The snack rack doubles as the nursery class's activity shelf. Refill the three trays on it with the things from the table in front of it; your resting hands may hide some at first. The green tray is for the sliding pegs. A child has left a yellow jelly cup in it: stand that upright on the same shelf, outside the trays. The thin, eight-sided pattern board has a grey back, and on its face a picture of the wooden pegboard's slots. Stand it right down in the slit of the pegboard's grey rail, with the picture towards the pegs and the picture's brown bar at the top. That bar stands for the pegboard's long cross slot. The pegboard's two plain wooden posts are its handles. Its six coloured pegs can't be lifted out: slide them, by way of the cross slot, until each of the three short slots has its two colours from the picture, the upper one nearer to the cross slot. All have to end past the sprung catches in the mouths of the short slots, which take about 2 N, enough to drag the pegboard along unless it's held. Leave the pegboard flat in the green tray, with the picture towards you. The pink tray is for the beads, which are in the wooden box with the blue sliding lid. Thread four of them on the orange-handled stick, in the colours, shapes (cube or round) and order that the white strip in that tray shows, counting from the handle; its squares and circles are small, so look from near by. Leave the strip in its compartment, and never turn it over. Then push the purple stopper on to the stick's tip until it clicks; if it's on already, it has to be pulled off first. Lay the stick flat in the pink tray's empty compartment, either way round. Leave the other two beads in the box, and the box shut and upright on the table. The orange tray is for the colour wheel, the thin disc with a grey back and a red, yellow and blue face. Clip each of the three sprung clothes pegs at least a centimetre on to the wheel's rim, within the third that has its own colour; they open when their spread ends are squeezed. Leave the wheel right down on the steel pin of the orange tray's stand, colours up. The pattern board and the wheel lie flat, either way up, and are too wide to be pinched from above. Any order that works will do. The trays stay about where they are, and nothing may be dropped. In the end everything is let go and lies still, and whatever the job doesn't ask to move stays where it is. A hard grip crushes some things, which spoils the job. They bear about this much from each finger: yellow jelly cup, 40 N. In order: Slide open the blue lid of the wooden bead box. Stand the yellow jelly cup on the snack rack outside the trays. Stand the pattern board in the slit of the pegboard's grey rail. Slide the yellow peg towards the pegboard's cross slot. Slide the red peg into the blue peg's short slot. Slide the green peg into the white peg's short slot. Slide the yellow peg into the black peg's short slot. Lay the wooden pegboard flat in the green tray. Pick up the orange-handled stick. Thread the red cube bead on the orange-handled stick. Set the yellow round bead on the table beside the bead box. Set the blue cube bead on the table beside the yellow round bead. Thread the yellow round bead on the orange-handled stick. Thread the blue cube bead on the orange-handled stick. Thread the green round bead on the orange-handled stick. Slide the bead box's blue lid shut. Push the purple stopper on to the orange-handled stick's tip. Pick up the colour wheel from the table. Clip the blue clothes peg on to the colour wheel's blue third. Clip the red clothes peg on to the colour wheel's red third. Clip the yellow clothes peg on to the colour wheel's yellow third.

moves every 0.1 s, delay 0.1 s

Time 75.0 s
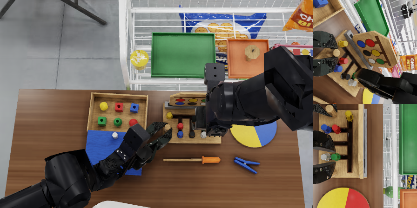C572 R540754313500600509600500500024e566611285 L516755314560554559570500428016e405692233

R500493506e507497498 L496509496
L496509496
L496509496
L496509496
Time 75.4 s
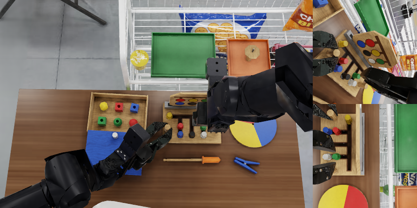C572 R540751314500599510600500499025e568608284 L516755314560554559570500428016e405692233

L496509496
L496509496
L496509496
L496509496
L496509496
L496509496
L496509496
L496509496
R485500504 L496509496
R471500507 L496509496
R474499505 L496509496
R475500506 L496509496
R470500508e491512504 L496509496
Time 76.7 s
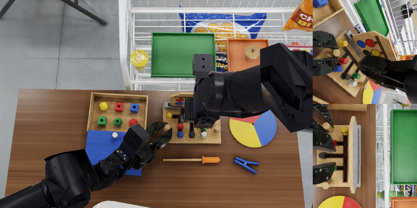C572 R531751317500599510600500499025e564610285 L516755314560554559570500428016e405692233

R474500505e496511503 L496509496
R473501505 L496509496
R469501507 L496509496
R474500506 L496509496
